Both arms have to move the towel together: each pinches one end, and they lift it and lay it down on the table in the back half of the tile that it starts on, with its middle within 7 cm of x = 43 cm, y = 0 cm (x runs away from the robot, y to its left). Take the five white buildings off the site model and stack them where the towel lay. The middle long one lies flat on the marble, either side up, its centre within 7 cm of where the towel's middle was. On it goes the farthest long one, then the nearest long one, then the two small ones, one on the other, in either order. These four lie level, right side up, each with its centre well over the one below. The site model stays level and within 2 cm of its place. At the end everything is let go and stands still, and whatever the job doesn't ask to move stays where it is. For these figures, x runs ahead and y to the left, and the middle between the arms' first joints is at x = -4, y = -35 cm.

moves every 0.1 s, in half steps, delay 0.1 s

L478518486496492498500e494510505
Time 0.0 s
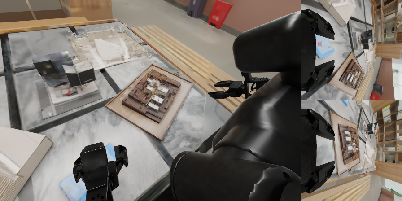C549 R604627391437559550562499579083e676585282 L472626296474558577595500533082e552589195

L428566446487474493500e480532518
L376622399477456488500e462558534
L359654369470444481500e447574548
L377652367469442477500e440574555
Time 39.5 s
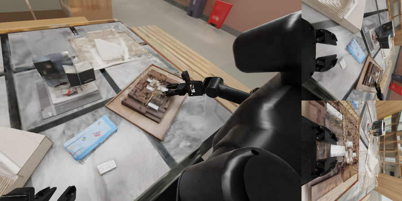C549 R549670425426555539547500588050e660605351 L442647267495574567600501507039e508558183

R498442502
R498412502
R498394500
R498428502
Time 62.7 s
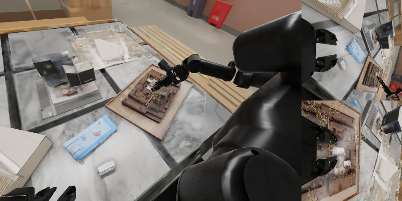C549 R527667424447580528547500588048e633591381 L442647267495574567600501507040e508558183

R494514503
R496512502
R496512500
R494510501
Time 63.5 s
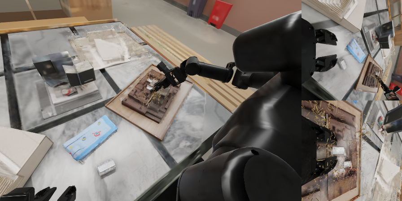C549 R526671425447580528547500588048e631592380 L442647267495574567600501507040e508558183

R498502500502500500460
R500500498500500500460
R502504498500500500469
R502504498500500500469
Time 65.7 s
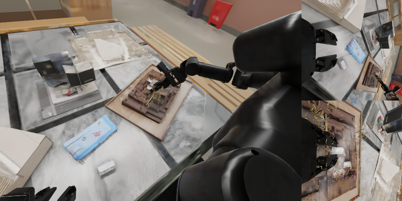C549 R526670424447580528547500588031e632592380 L442647267495574567600501507040e508558183

R495410507
R495390507
R493422509
R493466509
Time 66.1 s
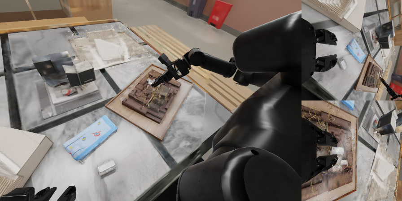C549 R526655424447580528548501588031e633588383 L442647267495574567600501507040e508558183

R500496502
R500496502
hold
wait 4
R489504491500498500490e494502501
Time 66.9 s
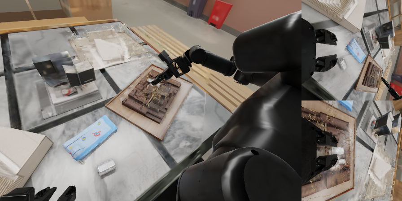C549 R525653425447580529547500588031e633587383 L442647267495574567600501507040e508558183

R460514462498492502490e480508498
R421528418499482506490e459516494
R389540371497472510490e442522488
R371544329497464512490e428524484
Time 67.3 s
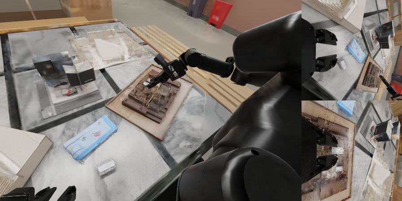C549 R514656414442578524540502592031e627589383 L442647267495574567600501507040e508558183

R363542294497456512490e415524479
R367536263498450514490e409520474
R384528245500448516490e408516468
R409522234502444518490e411512463
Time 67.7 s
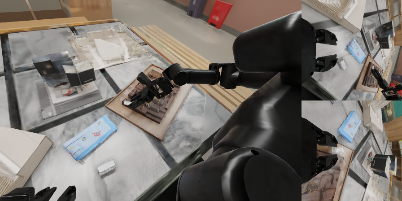C549 R487662372429571502509506599031e611593378 L442647267495574567600501507040e508558183

R439516233502444518490e415508463
R469512250502446516490e423502462
R494510277504448514490e434500463
R510510318503456512490e446498468
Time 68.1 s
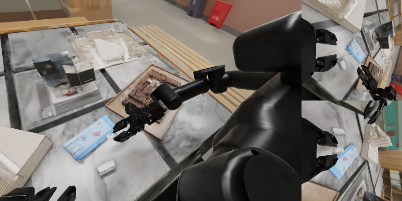C549 R475663319425561474470504595031e595595371 L442647267495574567600501507040e508558183

R515508366503468510490e461498476
R514508422503480506490e476498485
R507504469502492502490e489498493
R499502494
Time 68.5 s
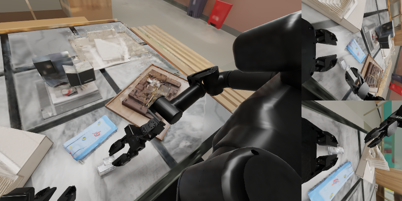C549 R477664296428557461452500588031e588595366 L442647267495574567600501507040e508558183

hold
hold
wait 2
R493516495
R485532492
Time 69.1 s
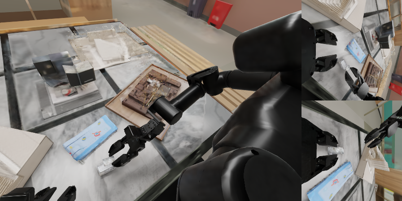C549 R476665295428557461452499588031e587595366 L442647267495574567600501507040e508558183

R487542487
R491544491
R495534494
R500524496e510522479
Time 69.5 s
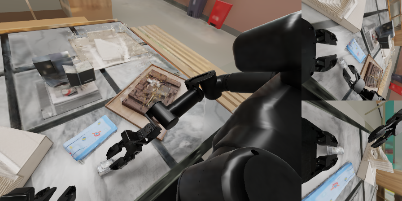C549 R474672294428557461452499588031e585597361 L442647267495574567600501507040e508558183

R500512496e512520485
R502508498
R502508502498500498515
R502508504500500498515
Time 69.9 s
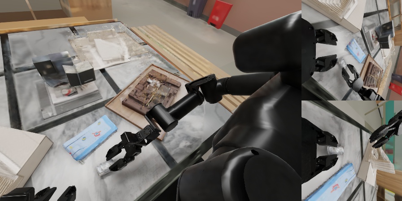C549 R473674293428557460452499587031e586600358 L442647267495574567600501507040e508558183

R504508504500500498513
R502502498500500500506
hold
hold
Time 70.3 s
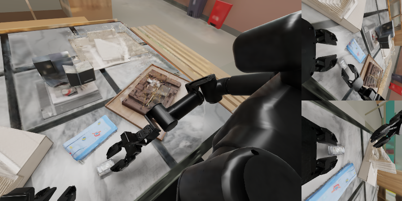C549 R473674294428557461452500587045e586600358 L442647267495574567600501507040e508558183

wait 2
R502488502
R504478502
R509464509
R513456513
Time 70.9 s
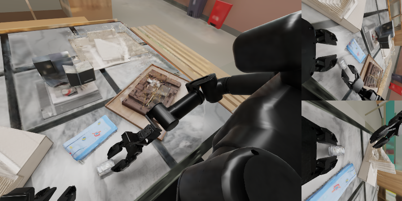C549 R475672293429558460451500587045e587599360 L442647267495574567600501507040e508558183

R524426519e531486541
R532398519e536478552
R513422511
R498464502
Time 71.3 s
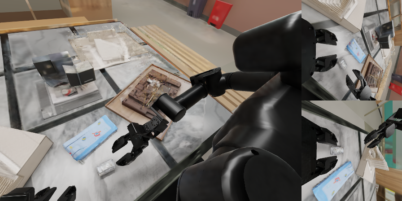C549 R480659297429558461452500588045e592597368 L442647267495574567600501507040e508558183

hold
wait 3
R494500523498506500500e508500503
R487506584496518498500e528504513
R484514669495536494500e555506524
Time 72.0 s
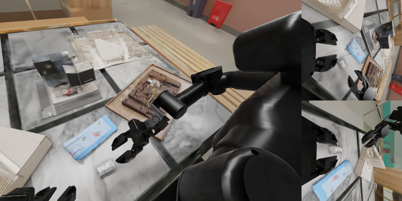C549 R480657301427557462454500589045e595596370 L442647267495574567600501507040e508558183

R495524752495552492500e580504533
R522526813493562493500e601500537
R524516703495540494500e565498521
R550512720500542496500e570494518
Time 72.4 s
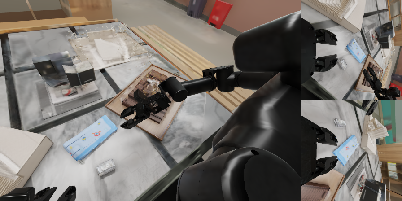C549 R481662350421560486486505599045e610596376 L442647267495574567600501507040e508558183

R598506785498554496500e599488521
R584510738501544494500e576486518
R600494712502542496500e570482512
R640484732502546498500e586476511
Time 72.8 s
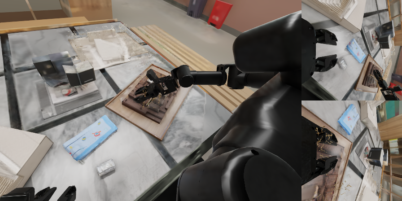C549 R496662396423562510517505598045e625593380 L442647267495574567600501507040e508558183

R618490696508536497500e567478509
R600478644506528499500e551480504
R603476628502526500500e550480501
R601476628506526497500e545480503
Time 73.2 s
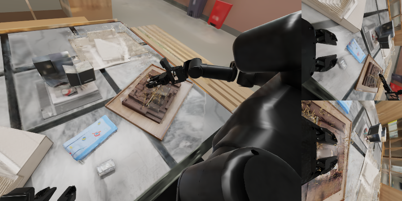C549 R520659432428563530540502592045e637589381 L442647267495574567600501507040e508558183

R539490546502510500500e516494500
R506504501
R502504498
hold
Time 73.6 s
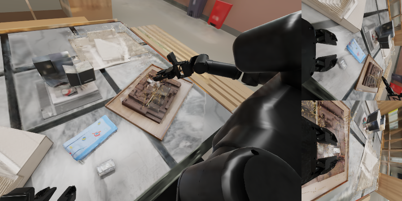C549 R529656444431563537547500588045e642587382 L442647267495574567600501507040e508558183

hold
R492522503
R483544506
R481558506
R485558508
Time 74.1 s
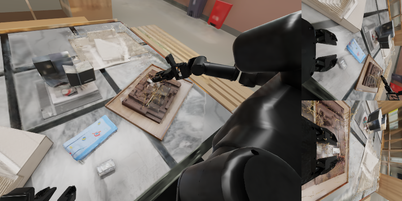C549 R526661444431562537547500588045e639589381 L442647267495574567600501507040e508558183

R491544507
R492530505
R494516505
R496510502
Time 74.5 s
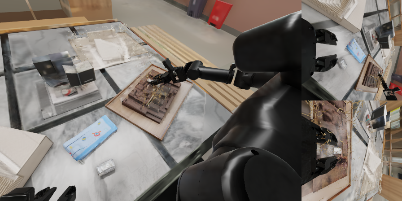C549 R524669445431563537547500588045e633592380 L442647267495574567600501507040e508558183

R498504500500500500460
R498502498500500500460
R498500498500500500463
R498502500500500500472
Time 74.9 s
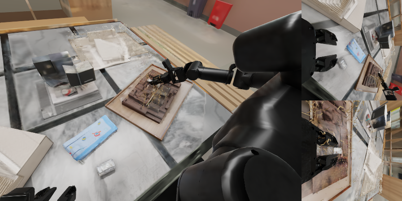C549 R524670446431563537547500588029e633593380 L442647267495574567600501507040e508558183

R498502500500500500471
R498502500500500500471
R498496500
R498490500
R498464500
